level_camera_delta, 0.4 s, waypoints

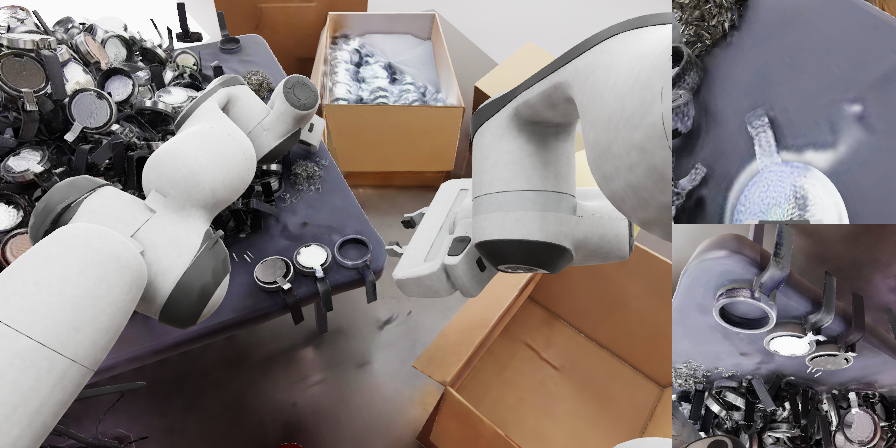R 94 511 387, -72 57 39, -48 0 -88, 44. L -154 677 819, -31 78 54, 90 43 -10, 0. Camera 696, -1 78 62, 100 1 0

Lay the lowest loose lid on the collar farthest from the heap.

R500500500500500500501 L513507498502500495500
